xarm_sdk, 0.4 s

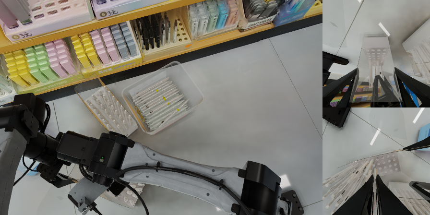R 216 114 124, -10 25 -96, 85 52 5, 8. L 269 176 125, -33 -34 -88, 72 -69 0, 76. Camera 150 -3 792, 30 -10 -95, -30 -95 0
right.set_servo_cartesian([216.3, 113.7, 123.9, 177.2, -15.6, 122.1])
right.set_gripper_position(65)
left.set_servo_cartesian([269.3, 175.8, 124.9, -179.8, 28.1, 46.1])
left.set_gripper_position(658)

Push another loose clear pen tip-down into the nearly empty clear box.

right.set_servo_cartesian([216.3, 114.4, 132.3, 178.0, -15.4, 121.9])
right.set_gripper_position(195)
left.set_servo_cartesian([273.4, 179.9, 131.2, -180.6, 27.6, 45.7])
left.set_gripper_position(848)
